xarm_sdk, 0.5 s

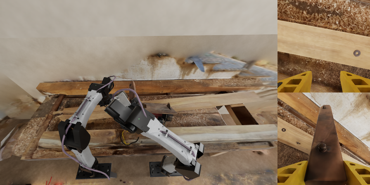R 267 -28 372, 84 -6 -54, 30 -77 56, 43. L 390 164 198, 28 13 -95, 28 -96 -5, 36. Camera -61 -54 871, 63 -1 -78, -3 -100 0
right.set_servo_cartesian([267.2, -27.5, 371.9, 134.1, -38.9, 54.3])
right.set_gripper_position(392)
left.set_servo_cartesian([389.9, 164.5, 197.8, -176.8, -17.6, 15.3])
left.set_gripper_position(330)

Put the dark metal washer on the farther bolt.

right.set_servo_cartesian([283.8, -87.8, 369.8, 161.6, -40.8, 20.1])
right.set_gripper_position(0)
left.set_servo_cartesian([410.1, 122.4, 153.4, -178.5, -8.5, 7.7])
left.set_gripper_position(325)
